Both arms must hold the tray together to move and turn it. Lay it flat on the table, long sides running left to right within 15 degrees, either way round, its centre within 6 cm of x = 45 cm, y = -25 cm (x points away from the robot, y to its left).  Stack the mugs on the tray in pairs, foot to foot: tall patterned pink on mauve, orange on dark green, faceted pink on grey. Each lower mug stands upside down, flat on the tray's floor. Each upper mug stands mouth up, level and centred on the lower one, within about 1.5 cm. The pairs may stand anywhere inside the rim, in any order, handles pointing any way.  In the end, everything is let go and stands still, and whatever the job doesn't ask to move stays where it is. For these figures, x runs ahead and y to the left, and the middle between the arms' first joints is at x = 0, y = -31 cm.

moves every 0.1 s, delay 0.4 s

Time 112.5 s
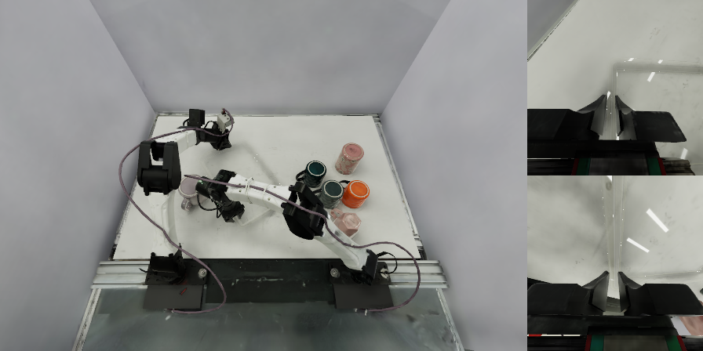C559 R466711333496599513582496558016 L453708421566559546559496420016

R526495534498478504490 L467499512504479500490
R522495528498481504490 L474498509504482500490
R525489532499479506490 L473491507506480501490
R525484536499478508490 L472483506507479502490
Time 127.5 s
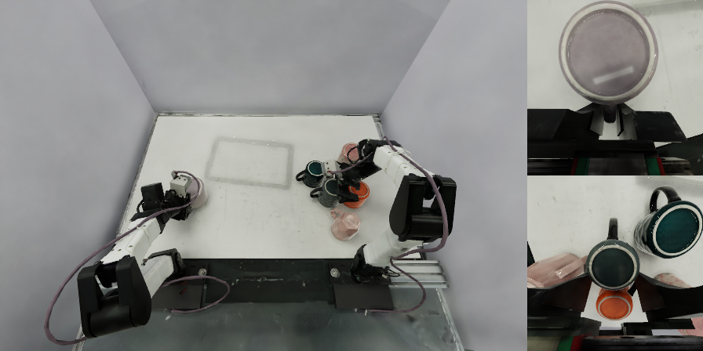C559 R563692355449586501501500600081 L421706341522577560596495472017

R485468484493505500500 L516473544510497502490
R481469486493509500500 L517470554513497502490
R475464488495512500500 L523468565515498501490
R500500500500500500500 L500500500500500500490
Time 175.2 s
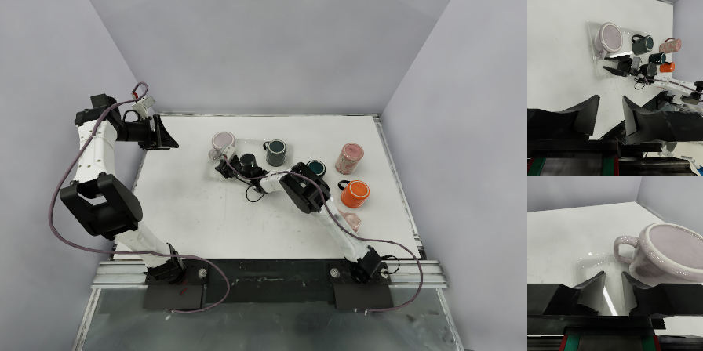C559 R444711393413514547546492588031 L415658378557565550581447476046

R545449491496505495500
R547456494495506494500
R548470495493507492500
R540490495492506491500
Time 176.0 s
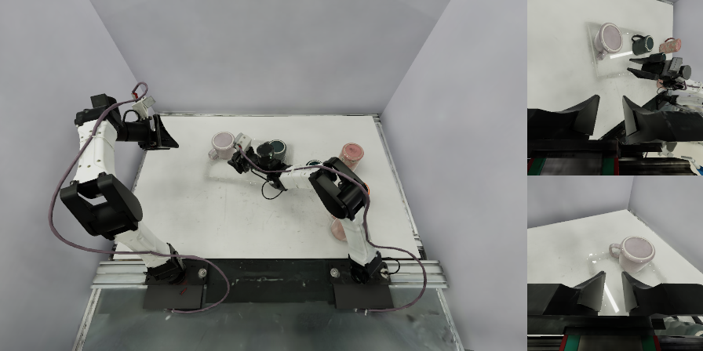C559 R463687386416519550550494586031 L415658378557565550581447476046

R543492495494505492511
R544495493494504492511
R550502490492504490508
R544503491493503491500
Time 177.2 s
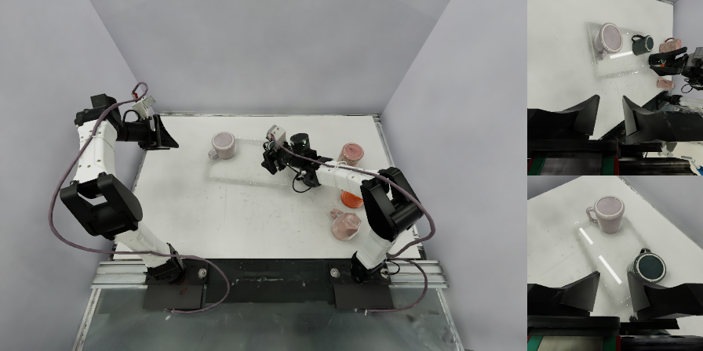C559 R500683382430544556562500578054 L415658378557565550581447476046

R543507485491501491519
R544510482490501491519
R549510481489501490513
R542508482491501491500
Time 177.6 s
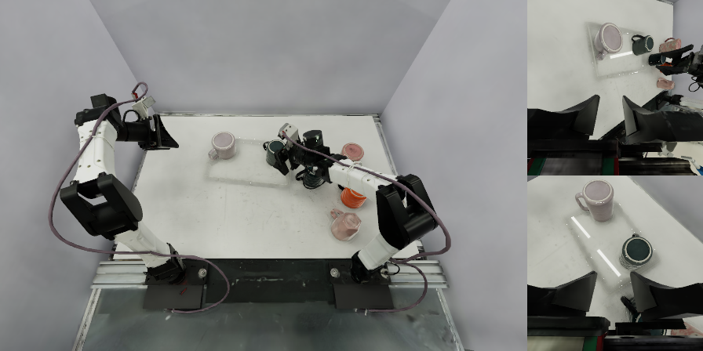C559 R512682381435551556565500576066 L415658378557565550581447476046

R541508481490500491500
R541509480489500490500
R545509481488501490500
R538504485491501491500
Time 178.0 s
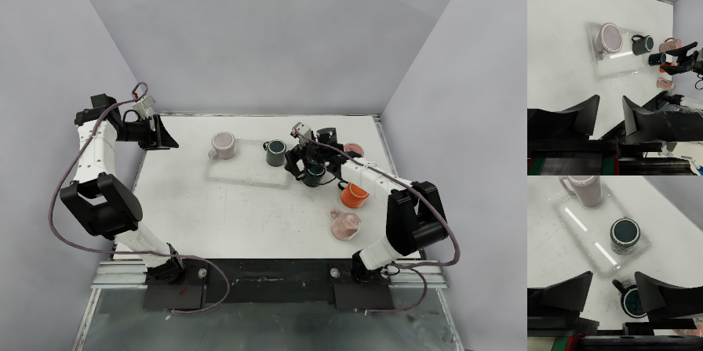C559 R525683379441559555569501572084 L415658378557565550581447476046

R532500487492501492500
R525497489493500492500
R525497490493501492500
R525498492494502492500
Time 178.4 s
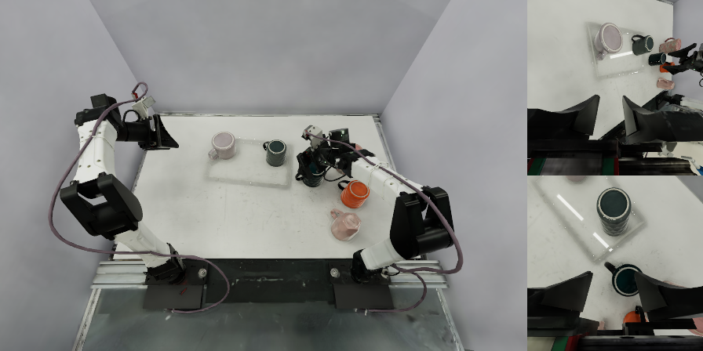C559 R537687376449569551572503569084 L415658378557565550581447476046

R522500492494501492500
R517500493495501494500
R514500495495501494500
R513502496495501493500
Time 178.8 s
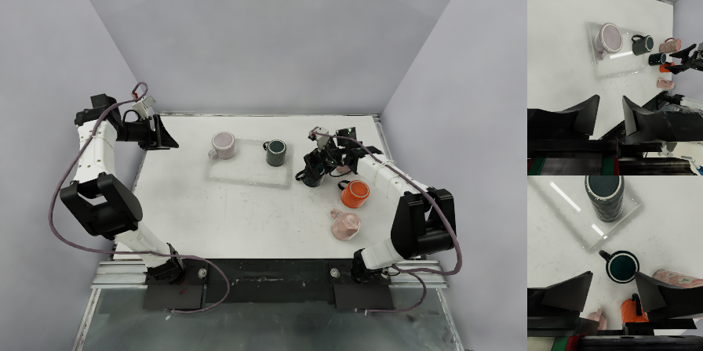C559 R543687374453574548573503568084 L415658378557565550581447476046

R513505496494502492500
R513507496493502492500
R513510496492503492500
R510509495493502494500
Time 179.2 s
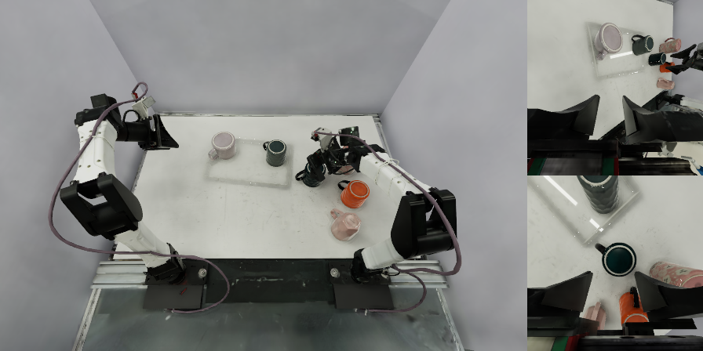C559 R546687372457578546575502566084 L415658378557565550581447476046

R508506496494501495500
R505503496496500496500
R504502497496500497500
R504502497496500497500
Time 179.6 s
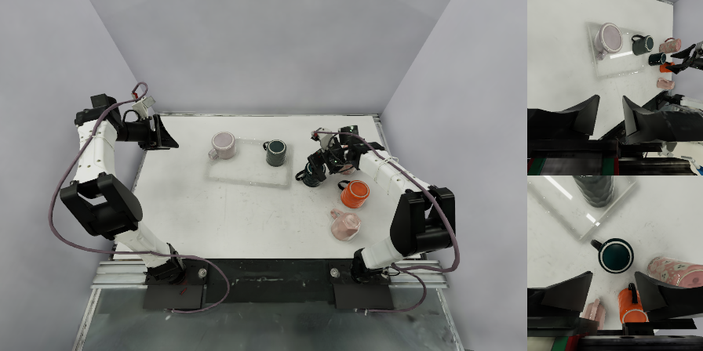C559 R549689372462581544577501564084 L415658378557565550581447476046

R504502497496500498500
R503501497497499498500
R502502497
R501501498
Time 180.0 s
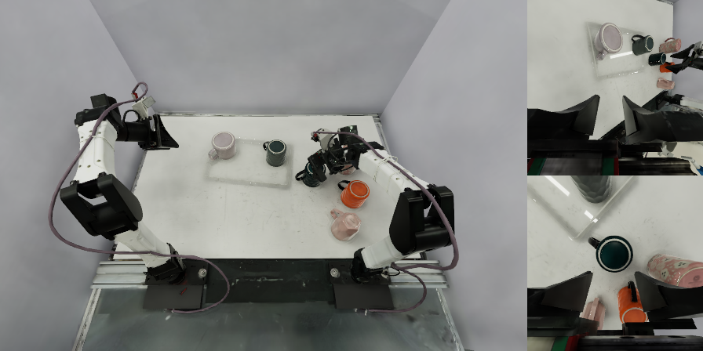C559 R549689372464583543577500564084 L415658378557565550581447476046

hold
hold
hold
hold
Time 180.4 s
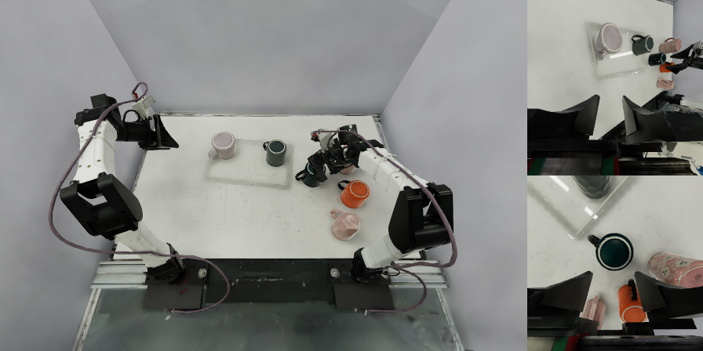C559 R550690371465584541577501564084 L415658378557565550581447476046

R500509502
R501519503
R501530504
R501539503502500501500
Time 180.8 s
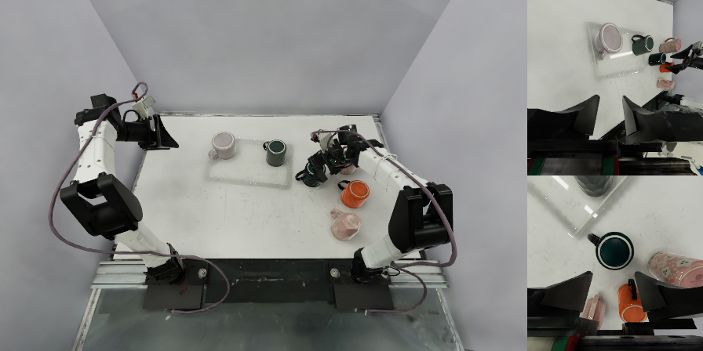C559 R550690371465585540577501564084 L415658378557565550581447476046

R501533500
R501529502
R500522505504501501500
R500518505503501501500
R501520501
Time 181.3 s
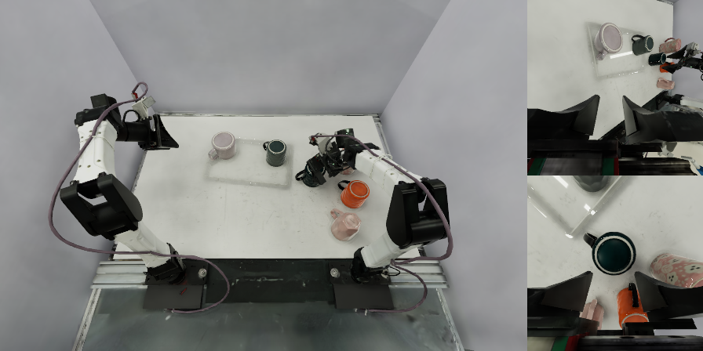C559 R550699371465585539576502565084 L415658378557565550581447476046

R501519500
R501516499
R499514501
R498511503
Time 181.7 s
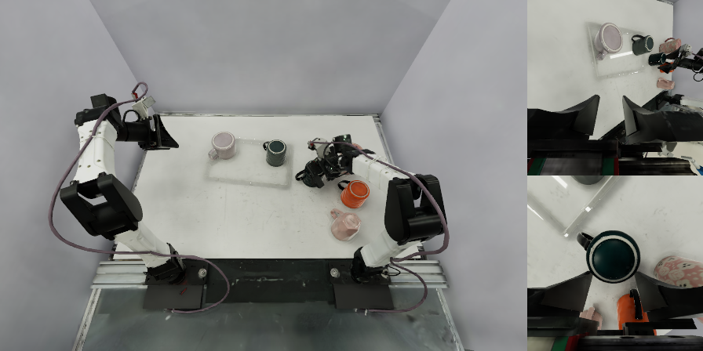C559 R550703372465585540576501565084 L415658378557565550581447476046

R497510503
R495508505
R494505507
R493502509
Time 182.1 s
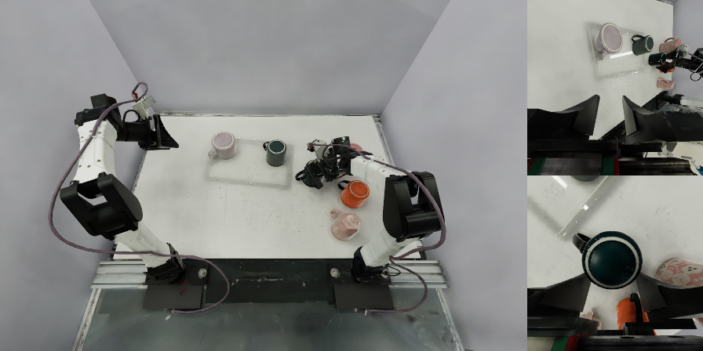C559 R550706373465584541576500565084 L415658378557565550581447476046

R493500509502501501500
R493497509503501501500
R493497507503501502500
R494497506503502502500
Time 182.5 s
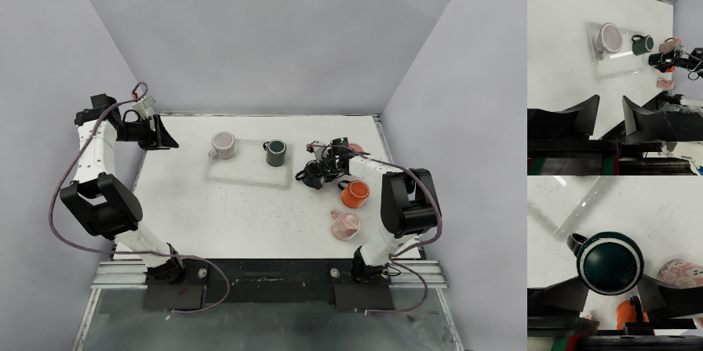C559 R550709373466586539576501565084 L415658378557565550581447476046

R494497506503502502500
R494497506503501502500
R495497505503501502500
R497498504
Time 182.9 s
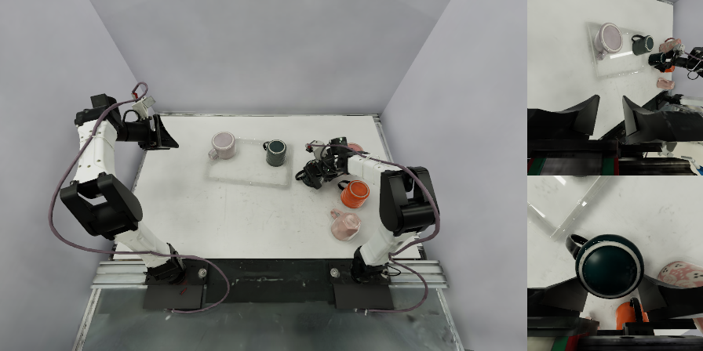C559 R550709374466586539576501565084 L415658378557565550581447476046

R499499502
hold
hold
hold
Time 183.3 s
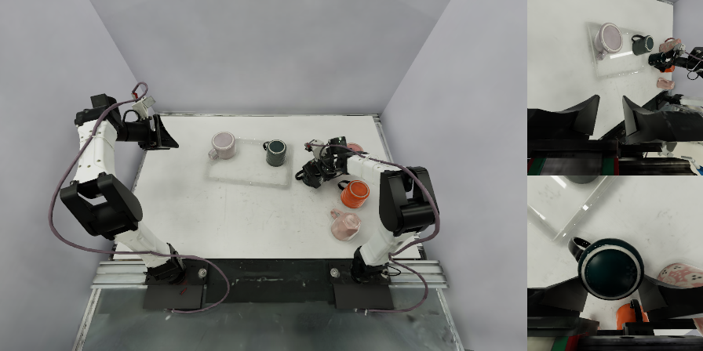C559 R548708375465584541577500564084 L415658378557565550581447476046

R500501497
R500501497
R500501497
R500501497
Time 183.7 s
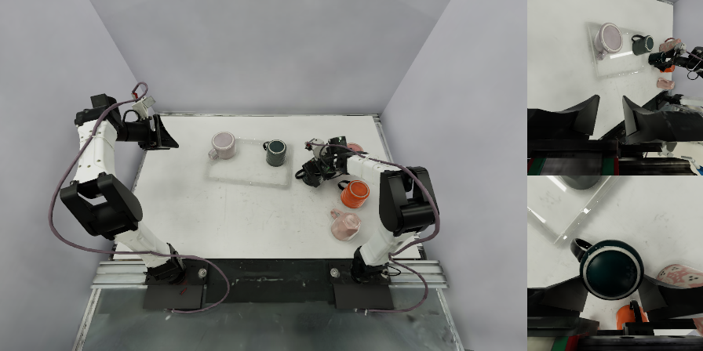C559 R548708376465583542577500564084 L415658378557565550581447476046

R500501497
R500501497
R500501498
R499501499
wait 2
R499501499499500500480
R499501499499500500480
R500501499499500499484
R500501499499500499484
R500501499499500499484
hold
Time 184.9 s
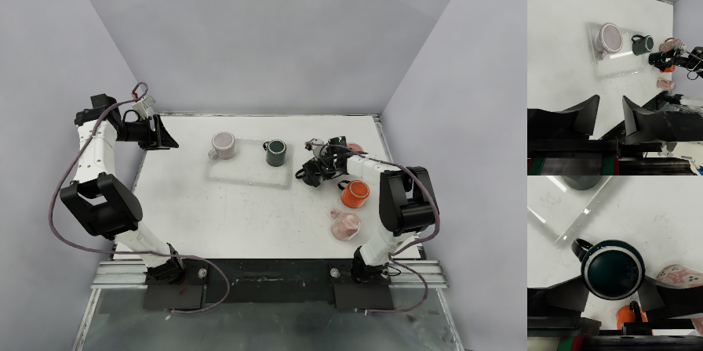C559 R548708376465583542577500564081 L415658378557565550581447476046

hold
hold
hold
R500501499499500500514
R500501499499500500505
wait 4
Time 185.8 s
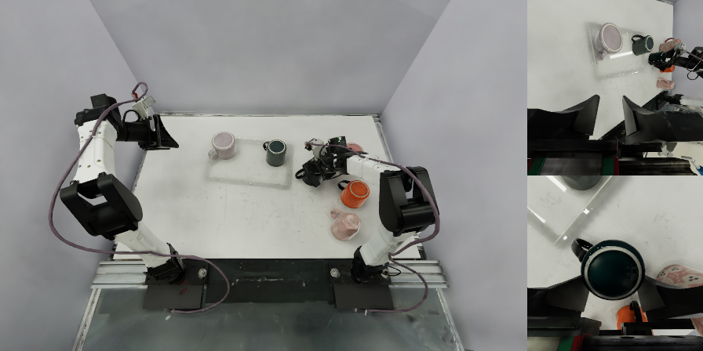C559 R548708376465584542577500564083 L415658378557565550581447476046

R499498504
R497498505
R497498505
R498498504
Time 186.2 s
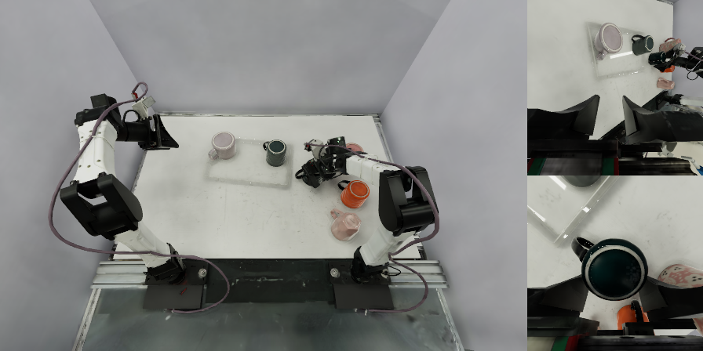C559 R548709375466584541577500564084 L415658378557565550581447476046

R498498503501500500480
R498497503501500500480
R498497503501500501484
R498497503501500501484
R498497502501500501484
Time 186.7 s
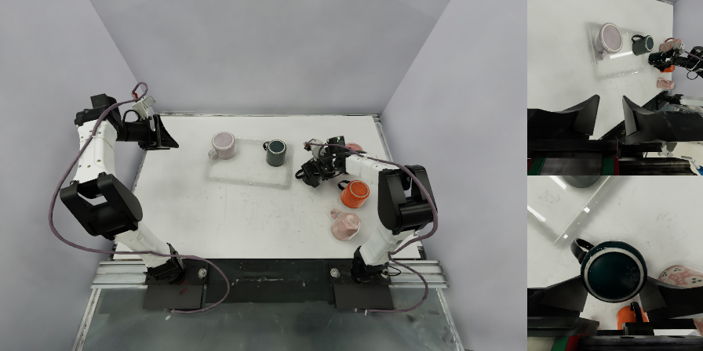C559 R548709376466584541577500564081 L415658378557565550581447476046

R498497502
R498498502
R498498502
R498498502
R499498502
R499498502
R499498502
R499498502
R499498502
R499498502
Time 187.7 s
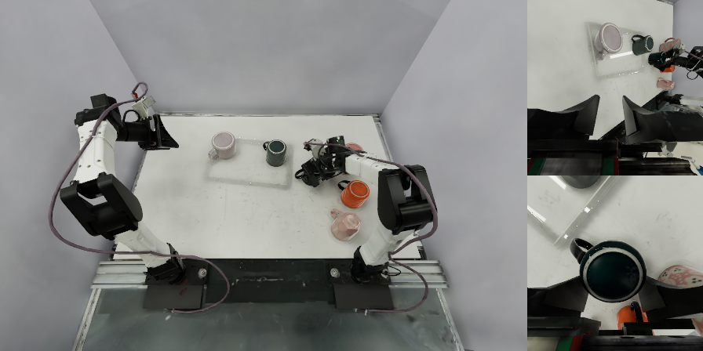C559 R547709376466585541577501564081 L415658378557565550581447476046

R499498502
R499498502
R499498502
R499498502501500500514
R499498502
R499498502
hold
R502502498
R503502498
R502502499
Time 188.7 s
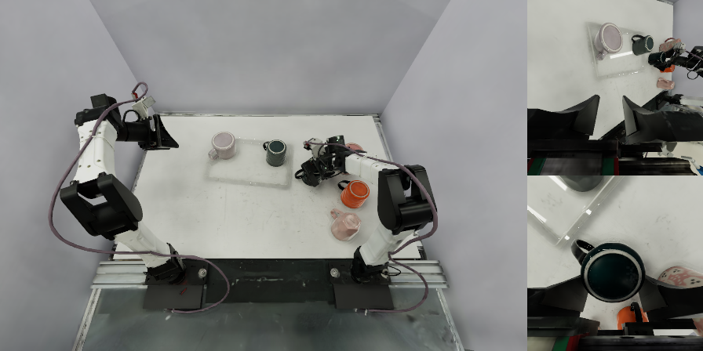C559 R547708377465584542577501564084 L415658378557565550581447476046

R501502500
R501502500
R501502500
R501502500500500499480
R501502501500500499480
R501502500500500499481
R501502500500500499481
R501502501500500499481
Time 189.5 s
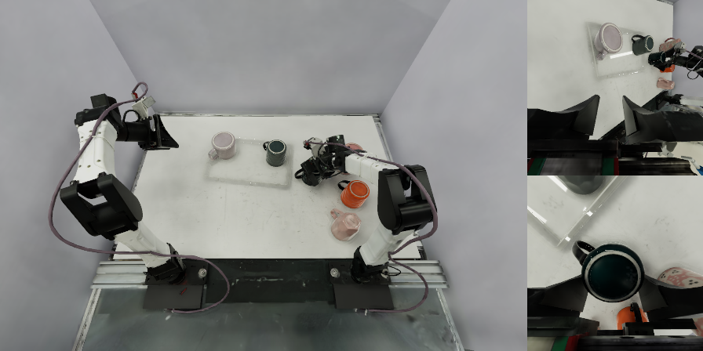C559 R547708377465584542577501564084 L415658378557565550581447476046

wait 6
R500499500
R500497500
R500495499
R501492499
R501488499
R501485499
R501483499
R500481500
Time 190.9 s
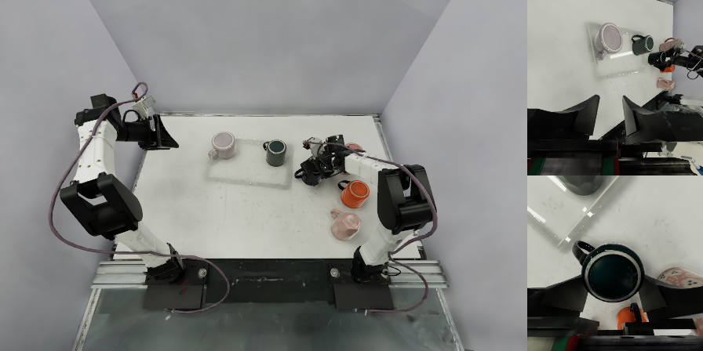C559 R546708377465584542577500564084 L415658378557565550581447476046

R499482500
R498483501
R498484501502500502490
R498483502502500502490
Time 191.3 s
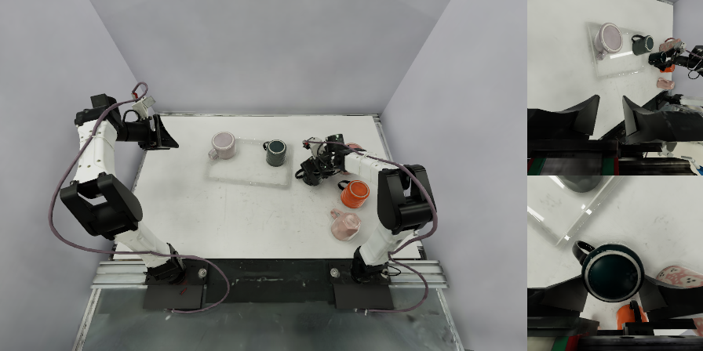C559 R547707377467585541577500563084 L415658378557565550581447476046

R498483502503500503490
R497483502503499503490
R497484503503499503490
R497484503503499503490
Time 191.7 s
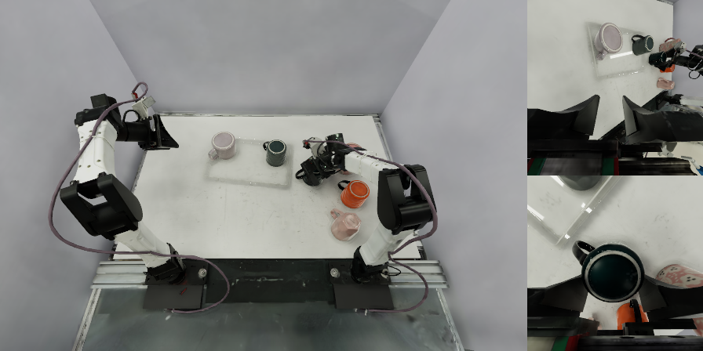C559 R547707376468586540577500563084 L415658378557565550581447476046

R497486503503499503490
R498491502502500502490
R500498500
R501503499
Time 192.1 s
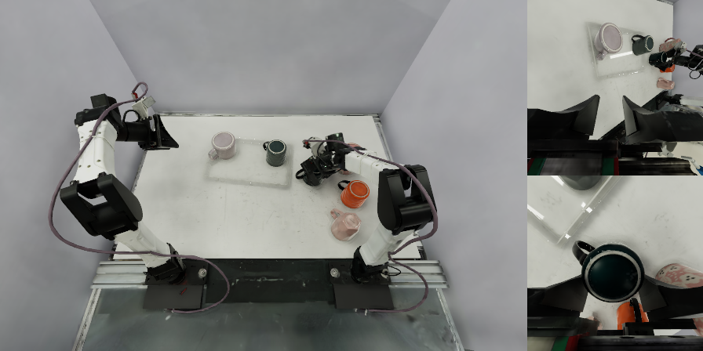C559 R547705377467586540577500564084 L415658378557565550581447476046

R501504499
R501504499
R500504499
R500503499
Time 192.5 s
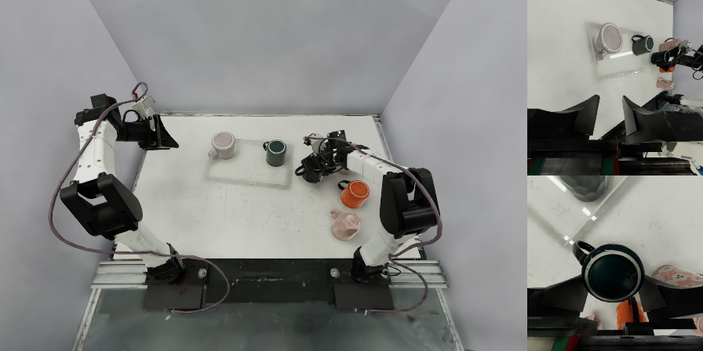C559 R546702377465584542577499564084 L415658378557565550581447476046

R500503499
R501503499
R501503499
R501503499
R501496499
R501489499
R500476499
R500463501
R497448501
R494438499
R482436495
R471439491
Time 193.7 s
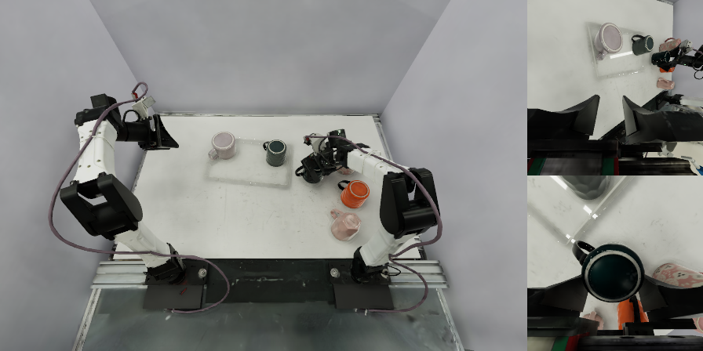C559 R546699377466585540577501564084 L415658378557565550581447476046

R460456487
R458471485
R466484488497502498490
R467493492497503498490
